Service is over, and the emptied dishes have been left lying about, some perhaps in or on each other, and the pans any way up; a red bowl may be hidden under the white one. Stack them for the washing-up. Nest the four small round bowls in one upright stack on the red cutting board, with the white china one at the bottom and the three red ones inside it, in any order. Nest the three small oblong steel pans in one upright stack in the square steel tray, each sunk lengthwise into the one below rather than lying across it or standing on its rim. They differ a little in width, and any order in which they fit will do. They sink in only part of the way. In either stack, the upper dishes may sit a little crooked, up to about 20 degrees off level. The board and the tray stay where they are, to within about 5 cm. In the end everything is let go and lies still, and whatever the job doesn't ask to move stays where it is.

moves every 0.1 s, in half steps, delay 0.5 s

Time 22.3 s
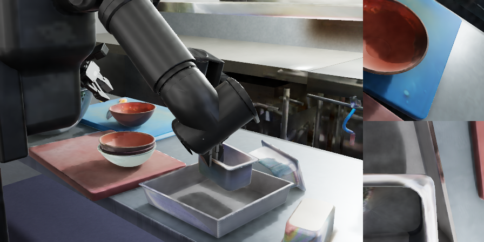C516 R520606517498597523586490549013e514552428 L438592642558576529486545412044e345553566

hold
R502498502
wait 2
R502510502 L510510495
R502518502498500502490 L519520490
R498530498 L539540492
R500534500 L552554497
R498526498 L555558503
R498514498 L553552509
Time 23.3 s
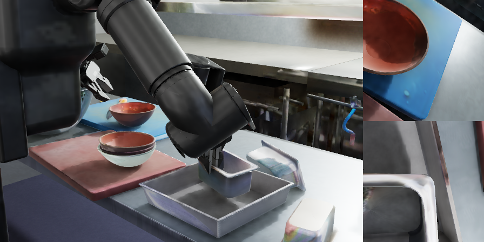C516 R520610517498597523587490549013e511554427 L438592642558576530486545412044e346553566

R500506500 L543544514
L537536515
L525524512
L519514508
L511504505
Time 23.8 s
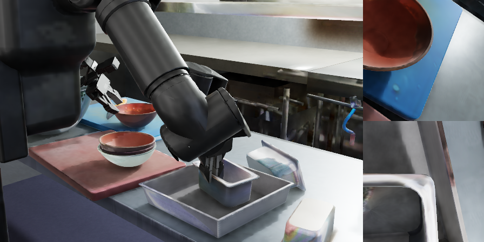C516 R520616517497597522587492549013e509555428 L448604642558576529486545412044e353557567

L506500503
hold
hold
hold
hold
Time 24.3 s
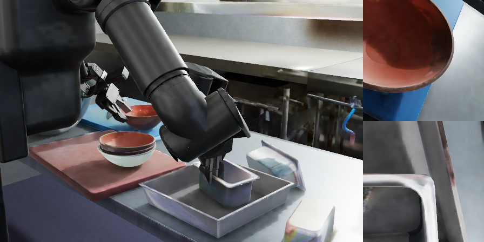C516 R521616517497597522587492549013e509555428 L454612644558576529486545412044e360559569

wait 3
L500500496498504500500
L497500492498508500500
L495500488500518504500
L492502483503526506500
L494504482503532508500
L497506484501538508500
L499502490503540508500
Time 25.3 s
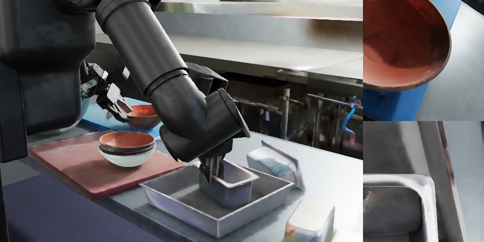C516 R521616517497597522587492549013e509555428 L455611644559576528484545412044e360559570

L500500496503540510500
L502498498503530508500
L502496504502518504500
L500498500500510502500
hold
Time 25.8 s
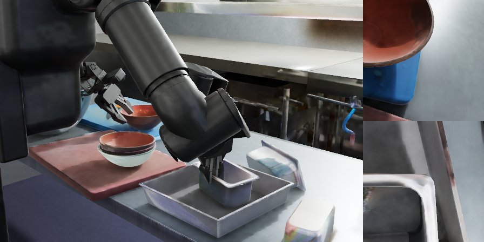C516 R521616517497597522587492549013e509555428 L455612639561578512458545421044e358554576

hold
hold
hold
hold
hold
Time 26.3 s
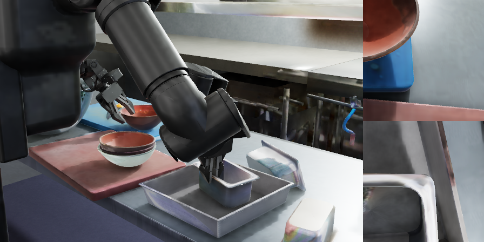C516 R521616517497597522587492549013e509555428 L456611638559580501442544432044e360550582

R500498500500500500530 L500502500500500500460
R500498500500500500530 L500502500500500500460
R502484498500500500525 L500500500500500500468
R501470494500500500508 L500500502500500500488
R514444497504498498500 L500500500500500500492
R524426496508498497500 L500500500500500500492
R553426507516500497500 L500484500500500500492
R574438515522500498500 L500468500
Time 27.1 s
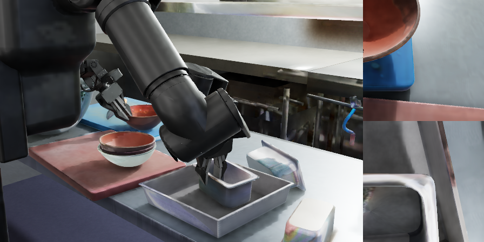C516 R520616517496598522587493549037e509555427 L456612638559581501441544432010e360550582

R601450525530500495500 L501444484495504488492
R621462529534502495500 L499428466490508477492
R629468530536504497500 L491436443485516463492
R632466534538504497500 L489446423480522454492
R630466534538502497500 L479468405482526457492
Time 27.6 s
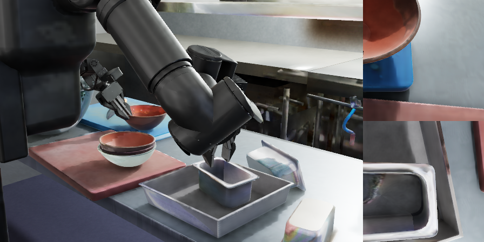C516 R526602517495596529586489549042e513551424 L456610638559581500441543432008e359550582

R630464534538502497500 L480478391486528461492
R599472525528502497500 L477492378497530472492
R568480518518502498500 L474498370507532483492
R531486513508502499500 L470494366516536501492
R512492505 L468492368523536512492
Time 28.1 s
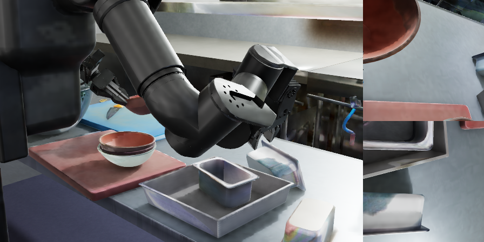C516 R555594526497582558585472544042e511551422 L456593623579558481445552435008e351548578

R502494504 L466484375530536525492
R500494504 L465484377536536539492
R500494504 L468484390536532539492
R500494504 L471490402531530535492
R500496502 L485506441516518519492
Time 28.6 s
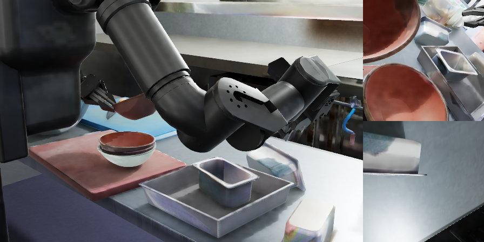C516 R573589530498570571586465538042e515552429 L450590591577549459436563456008e344548571

L500518478502506502492
L502516500
L502504500
hold
hold
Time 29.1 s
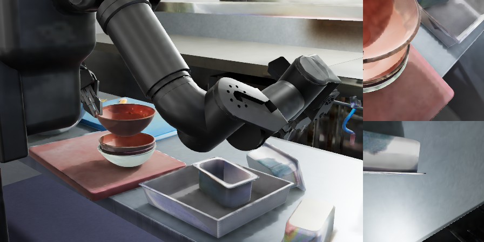C516 R573589530498570571586464537042e515552429 L442588565544580460411546493008e335538572

R493508509 L504508502
R488514519498500504500 L502518502
R480532540499498506500 L502534502500498496492
R481546554499500506500 L504546502
R481554556 L502546498496498498492
R487550553 L504538500
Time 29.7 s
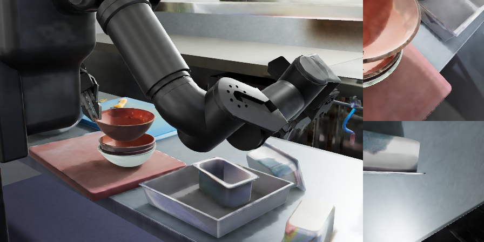C516 R573589531498570571585464537042e515552430 L442591564544581460411545494008e336538572

R494544545 L502524502
R495538539 L500512500
R498524524 L500506498
R499516516
R503508506
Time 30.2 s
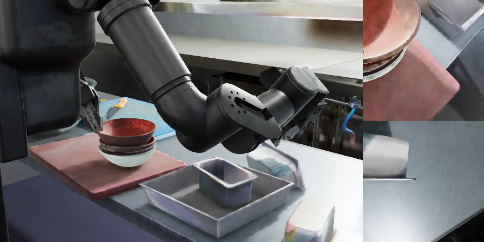C516 R569599541496571570587467538042e515555438 L443600564546579460412547493008e337541570

R500504502
hold
hold
R500504500498500500460 L500500500500500498538
R500506502498500500460 L500500500500500498538
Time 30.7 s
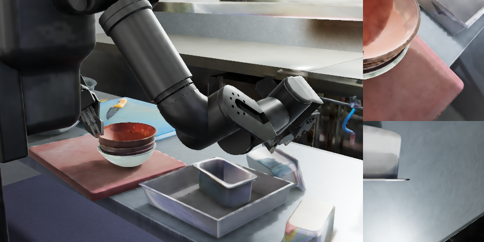C516 R568605549496571571587468538042e515557445 L443603564546579460412547493008e338542570

R500504502500500502471 L491488509500500502530
R500502500500500502491 L483476516500500502511
L478458522496496500500
L474446522490494501500
R500488500 L491450515478490502500
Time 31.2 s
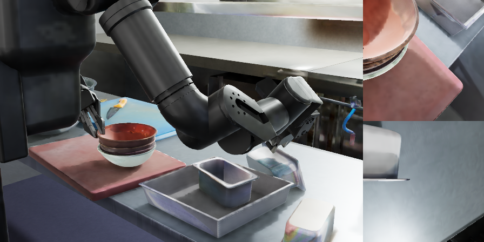C516 R568606549496571570587468538020e515557446 L443603564547579460413548493025e337542570

R500474500 L509460507468484501500
R495444492507496491500 L532470499454476500500
R493424485512492483500 L549474489442472501500
R485424467522486472500 L555478485436470500500
R476426458529482463500 L557476487434468500500
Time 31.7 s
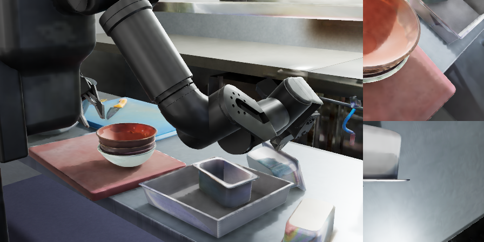C516 R568606549495571570587469538001e515557445 L440593567548576456413547486045e335537572

R468442439530480455500 L557478485430466500500
R462446431534478451500 L557476485426464501500
R456462418526482449500 L557476485426464501500
R454472410519486448500 L555478485426464501500
R443486401507490449500 L553480483426464501500
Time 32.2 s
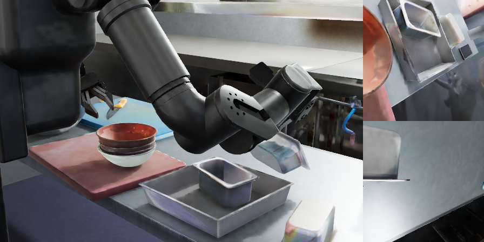C516 R566590546500562578578451539001e513555435 L450585565560548437421528446045e338544569

R440498393497498450500 L553482481426464501500
R436508393482502459500e388468422 L553480481430466500500
R438516395469508469500 L551478481432468500500
R447514404458514476500 L551478481436470500500
R450518410448516483500 L551480481440472499500
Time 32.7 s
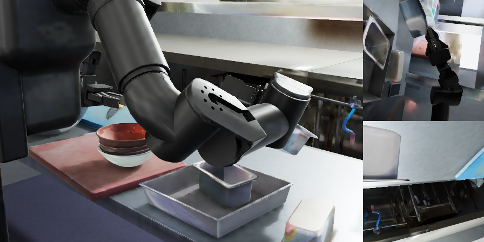C516 R556578527510538592538413532001e501549411 L464578562581505442444479420045e344555556

R460508439461512490500 L537484485456480500500
R470504463474508496500 L523490488472488501500
R486500483488504497500 L510496497486494501500e501500492
R496496498 Le495498507
R500496502
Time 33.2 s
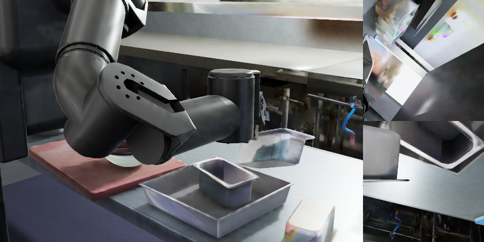C516 R542582501529556577512417555001e476540394 L478572558594478475467432435045e350563537

R500496502
R498496502
R498496502
R500496502
hold
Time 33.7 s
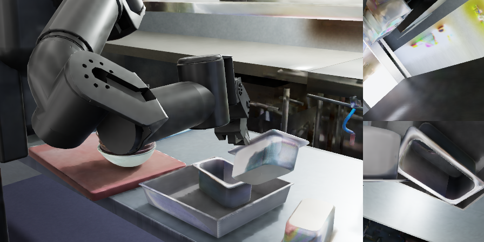C516 R538583494535567565513427568001e468536391 L483570556596475487472421446045e353565529

hold
R493494509510498497500
R484488518521496492500
R461498534539494486500
R444508549553490483500
R431528557555490487500
R431538560553492487500
R437548558545492488500
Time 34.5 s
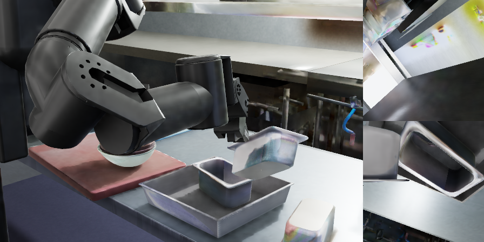C516 R537581496536562570510423563001e466537392 L483570556596475487472421446045e353565529

R448554551535494491500e505540534
R467548535522496494500e524528518
R474546526510496497500
R487536515
R495528511
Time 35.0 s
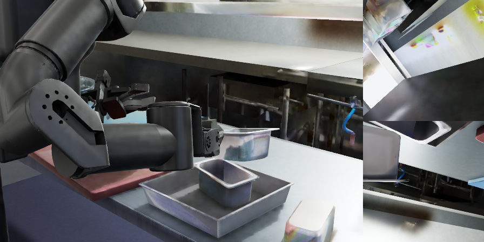C516 R523584509536517592490403521001e452544399 L483570556596475487472421446045e353565529

R497520510e522506500
R493516515e524506498
R489516515504498502500
R493514511506498503500
R501518506505498506500
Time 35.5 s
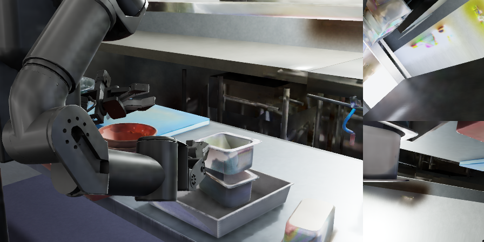C516 R516595516534502594485401507001e453551405 L483570556596475487472421446045e353565529

R502520504505498508500
R502522504503498506500
R502522504503500506500e524506500
R502516502e524502498
R498512502
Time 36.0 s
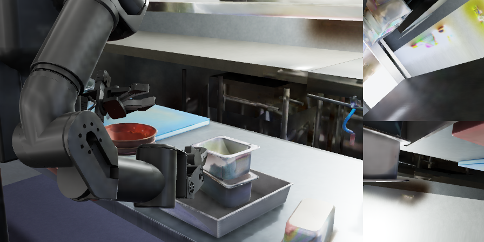C516 R515599518534499594486401504001e457553406 L483570556596475487472421446045e353565529

R498506502
hold
hold
hold
hold
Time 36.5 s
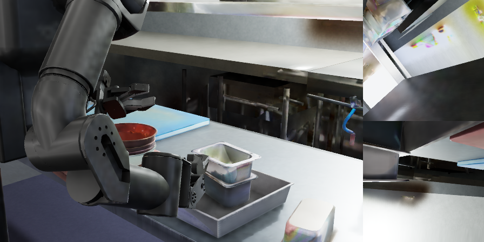C516 R516604518533499594490400502001e460555407 L483570556596475487472421446045e353565529

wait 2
R500500500498500502532
R500500500498500500532
R495496486500498500524
R491496471500500500507
R501480448497508512500
R510462433496514524500
R527446425495520537500
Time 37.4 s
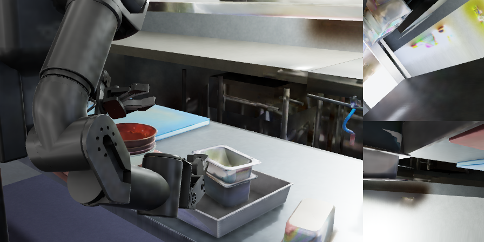C516 R516604519533499594491400502017e461554407 L483570556596475487472421446045e353565529

R541438426494526547500
R554436431493530551500
R560442432493534557500
R564456432495536557500e478446476
R564468434493534557500e488460483
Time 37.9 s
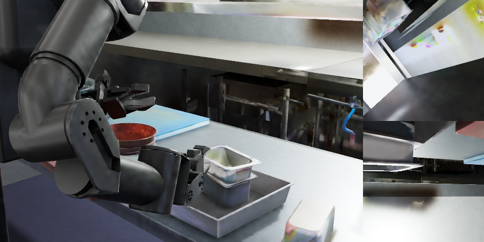C516 R518597508540504592504400502032e457546400 L483570556596475487472421446045e353565529

R562486436493532559500
R567490438495534557500
R569500438495536557500
R569502441497536555500
R571518443497536555500e578552513
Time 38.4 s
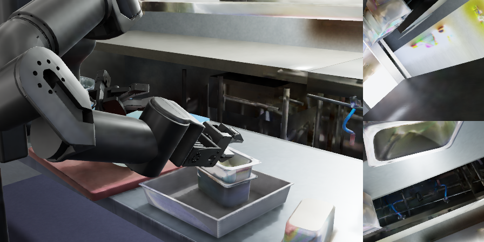C516 R533585491556534576555416497032e450533392 L483570556596475487472421446045e353565529

R575530447497534555500e604552517
R575546445497532553500
R575554445497534553500
R557542461498526540500
R542522478498516524500
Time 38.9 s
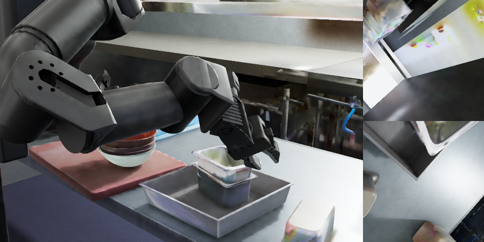C516 R549588473548569555588459476032e455537394 L483570556596475487472421446045e353565529

R517512492501506512500
R506502499
hold
R496502500
R496502500
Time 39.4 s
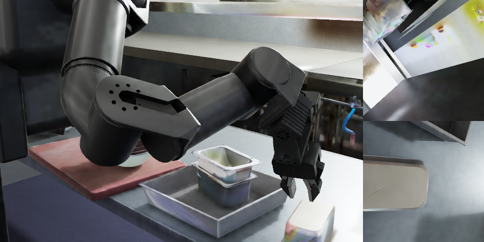C516 R564600460525588541588497452032e480546398 L483570556596475487472421446045e353565529

R496502500
hold
hold
hold
R500500500500500502540
R500500500500500500540
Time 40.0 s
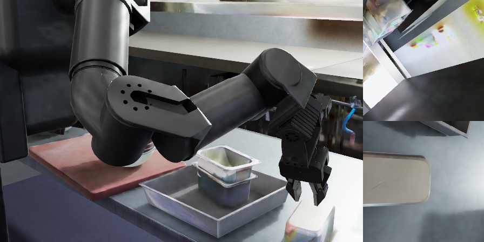C516 R566601459524588541587500450032e483546399 L483570556596475487472421446045e353565529

R502498500500500500540
R500498502500500500540
R500498502498500500533
R502498502500500500520
R500498502500500500507
hold
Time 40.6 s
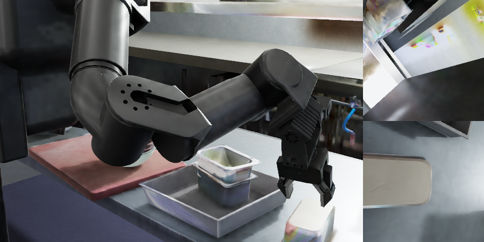C516 R566602459523588541587501451068e483546399 L483570556596475487472421446045e353565529

hold
hold
hold
hold
hold
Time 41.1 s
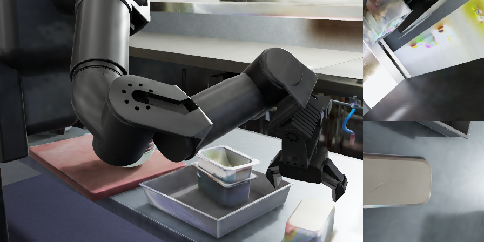C516 R566601459523588541587501450107e484546400 L483570556596475487472421446045e353565529

R505518512
R512536521
R517560535
R524574546500502500500
R520572544
R515564537
R510546523
R505530514
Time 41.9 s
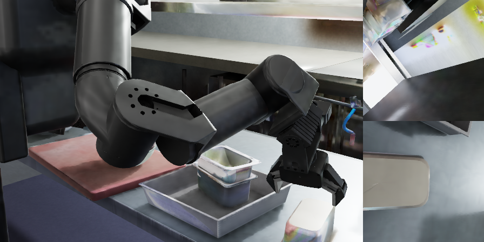C516 R567606462523588541587501450107e485548402 L483570556596475487472421446045e353565529

R505514506
R500506500
hold
hold
hold
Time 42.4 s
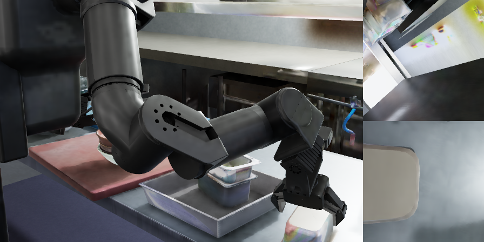C516 R572621471523588541586501450107e490554410 L483570556596475487472421446045e353565529

R500502498500500502460
R500502498500500502460
R502500500500500500460
R500500500500500500466
R500500500500500500474
R500500500500500500474
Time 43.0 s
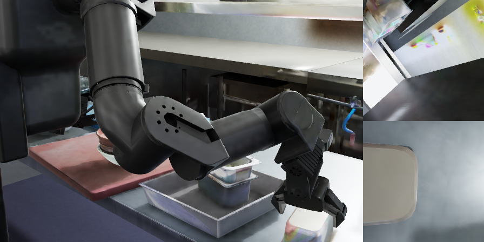C516 R572622471523588541586501449103e490554411 L483570556596475487472421446045e353565529

R500484500500500500474
R500470500
R493434513508494501490
R484408524514490503490
R475392536524484504490
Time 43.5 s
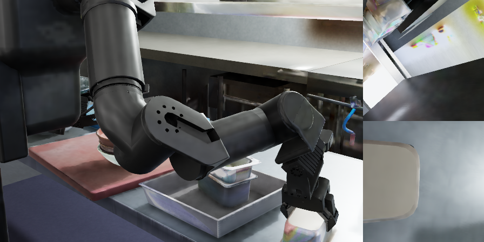C516 R572622471523588541586501449072e490554410 L483570556596475487472421446045e353565529

R464388547533478507490
R457388552537474509490
R453388558539470509490
R449394563541472510490
R448402567541474514490
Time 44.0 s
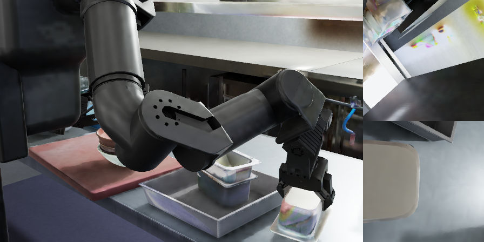C516 R568608475517585549589508454072e491552408 L483570556596475487472421446045e353565529

R439424578544476522490
R434440588545478528490
R425468599544482538490
R421484608544482544490
R418492610543486550490
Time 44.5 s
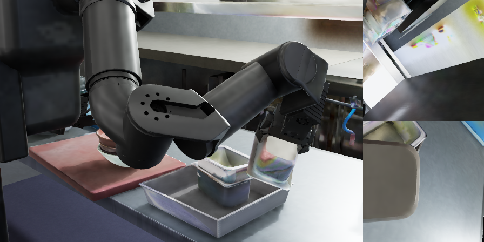C516 R555581490492563577594530485072e490550406 L483570556596475487472421446045e353565529

R418490612543490550490
R420488612541500553490
R422486612539510557490
R426484609537518559490
R427484607536524559490
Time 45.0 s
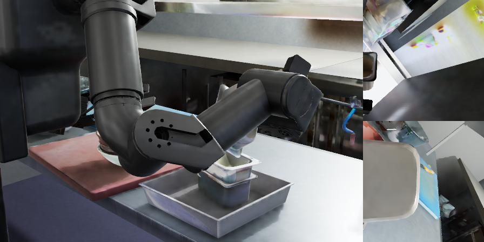C516 R536571514464521591579559518072e488560420 L483570556596475487472421446045e353565529

R445488577526518546490e442498507
R454504546515508533490
R476502522507504513490
R489500507e499498494
Re505500491
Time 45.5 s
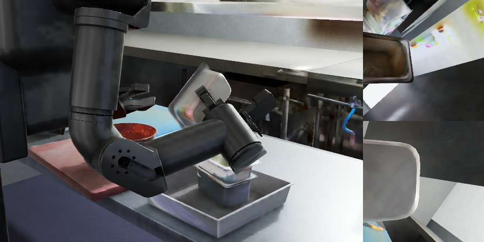C516 R517568543474471592547579539072e469572443 L483570556596475487472421446045e353565529

hold
hold
hold
L508488499
L516474499500500498500
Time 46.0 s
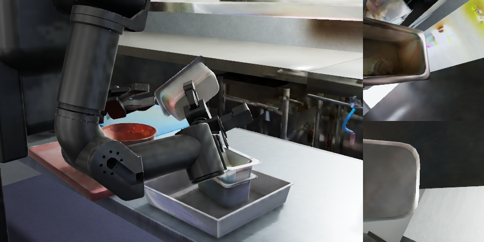C516 R510567552487458590535583544072e462571444 L483570556596475487472421446045e353565529

L538454495
L558442493498502496500e535518531
L567442490499502494500e546522540
L569454488
L563468488
L557476491
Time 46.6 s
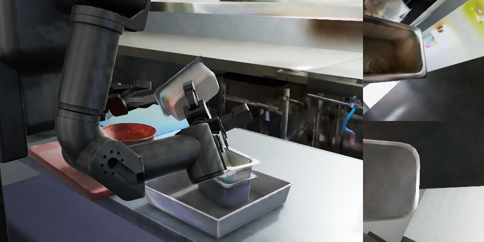C516 R510567552487458590535583544072e462571443 L485568556596476487473420446045e355565530

L540486494e529508533
L526488496e514502539
L512498495
L504498496
hold
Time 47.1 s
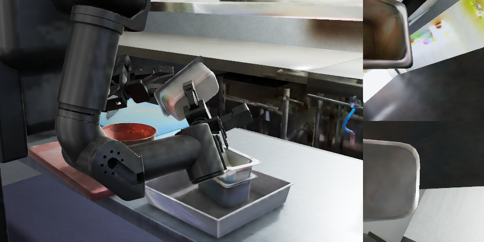C516 R510567552487458590535583544072e462571443 L501557554596474487471421446045e365570535

hold
hold
L500500498498502500460
L500500498498502500460
L502500500500500500467
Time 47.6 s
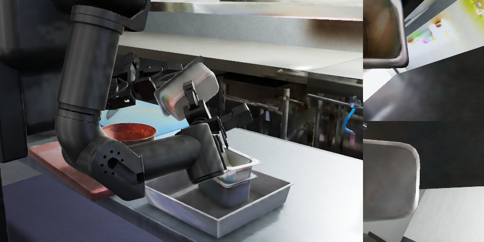C516 R510567552487458590535583544072e462571443 L505556554595473487470421446045e369571540

L502500500500500500487e497498512
L500502500500500500488e497498512
L500502500500500500488
L500500500500500500488
hold
R498500500500500502533
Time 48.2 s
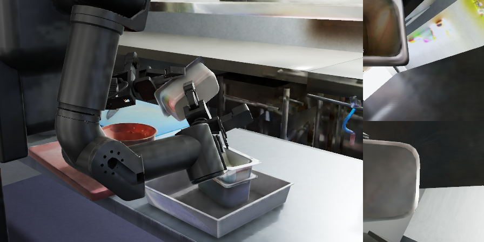C516 R510567552487458590535583544072e462571443 L505556553595473486470421447012e369571540

R498500500500500502533
R500502500498500500528e515498485
R502504500498500498510e516498482 Le497498512
R503516486 L499492508e496496522
R505520471 L497490516
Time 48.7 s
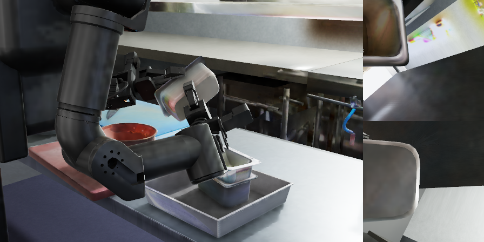C516 R510567552487458590535583544074e462571443 L505556553595473486470421447012e369571542

R514532438496502500500 L502492520510506499490
R518540414492502499500e532474409 L504494518518510500490
R527542395481502492500e544460384 L512506501534520501490
R524546385473496486500 L518518480546528502490
R535532374464498483500 L527530463556534503490
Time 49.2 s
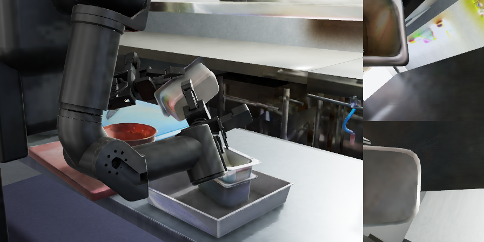C516 R509567550486457589534582545105e464571439 L505556554595473486470420447012e368570545

R540528366458500478500 L530534453565540504490
R542526362455498474500 L530534451569542504490
R540528362454496476500 L530530453570542502490
R540524364454498476500 L530530453568542502490
R540524366454498476500 L532530453569544504490
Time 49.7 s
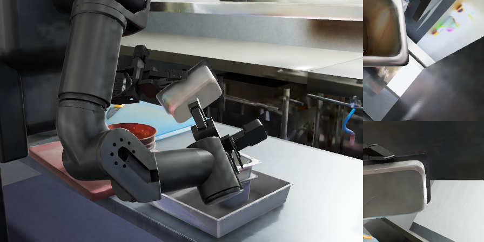C516 R515576526483471594540585534105e469562419 L508559553591483463461437433012e373568558

R529516399466498483500 L532530451569544504490
R522510432479498488500e502462476 L533528449566542502490
R509504471489498493500e501486492 L530532451560538501490
R506498495 L528534453554536501490
R503496506 L518530472532522501490
